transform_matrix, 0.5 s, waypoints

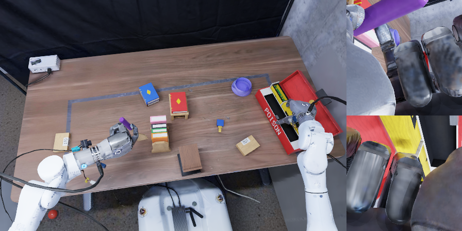R 471 -484 115, 9 -7 -99, -68 72 -12, 82, tips -65 -118 239, -62 -216 240, -25 -147 137, -3 -149 134, 15 -155 126. L 487 184 230, 93 -20 -30, -9 -94 34, 14, tips -67 156 224, -70 181 226, -35 153 129, -16 156 127, 5 164 120. Camera 117 77 1038, 43 -8 -90, -18 -98 0
right matrix: -0.723 -0.684 0.094 0.471 -0.690 0.720 -0.071 -0.484 -0.019 -0.116 -0.993 0.115; gripper: 0.082; thumb: -0.065 -0.118 0.239; index: -0.062 -0.216 0.240; middle: -0.025 -0.147 0.137; ring: -0.003 -0.149 0.134; little: 0.015 -0.155 0.126
left matrix: 0.349 -0.089 0.933 0.487 0.293 -0.935 -0.199 0.184 0.890 0.343 -0.300 0.230; gripper: 0.014; thumb: -0.067 0.156 0.224; index: -0.070 0.181 0.226; middle: -0.035 0.153 0.129; ring: -0.016 0.156 0.127; little: 0.005 0.164 0.120

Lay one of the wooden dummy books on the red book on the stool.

right matrix: -0.303 -0.952 0.041 0.464 -0.932 0.287 -0.220 -0.419 0.198 -0.104 -0.975 0.094; gripper: 0.084
left matrix: 0.350 -0.089 0.933 0.488 0.293 -0.935 -0.199 0.184 0.890 0.343 -0.301 0.230; gripper: 0.000; index: -0.069 0.180 0.226
